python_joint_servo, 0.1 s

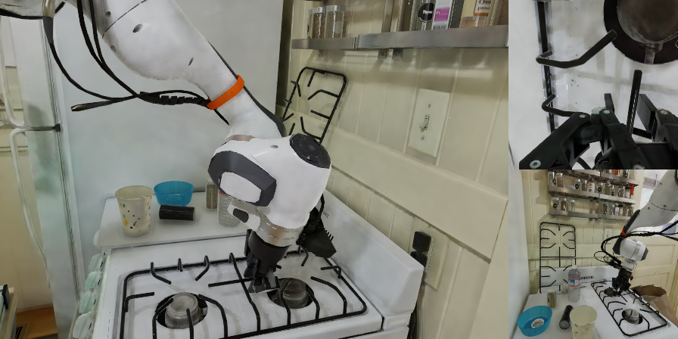R joints 15 26 -24 -122 45 130 145, 545 -7 15, -3 40 -92, -13 -91 -39, 30. Camera 255 -537 460, 44 84 -32, 89 -45 5
arm.servo_j([0.266, 0.448, -0.421, -2.123, 0.784, 2.262, 2.530])
arm.gripper.move(0.030)

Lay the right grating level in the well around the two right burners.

arm.servo_j([0.267, 0.421, -0.451, -2.109, 0.741, 2.222, 2.557])
arm.gripper.move(0.034)
